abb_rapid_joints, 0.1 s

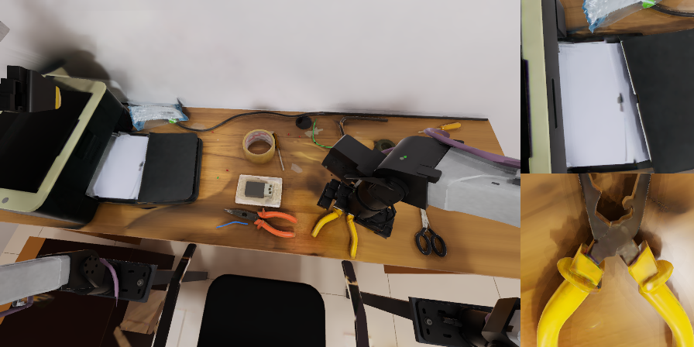R joints 51 102 68 -56 0 74, 196 -157 64, 0 1 -100, -39 -92 -1, 93. L joints 12 77 98 -82 5 12, 277 443 319, 48 1 -87, -2 -100 -3, 94. Camera 54 4 559, 42 10 -90, 11 -99 -6
T_ROB_R: MoveAbsJ [50.7,101.7,68.4,-56.1,-0.4,73.6], vmax, fine, tool0;
T_ROB_R: g_MoveTo 93.3;
T_ROB_L: MoveAbsJ [11.9,76.6,97.6,-82.3,5.2,12.2], vmax, fine, tool0;
T_ROB_L: g_MoveTo 94.4;

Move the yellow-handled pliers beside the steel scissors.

T_ROB_R: MoveAbsJ [50.5,104.3,63.5,-49.2,-0.4,73.3], vmax, fine, tool0;
T_ROB_R: g_MoveTo 94.0;
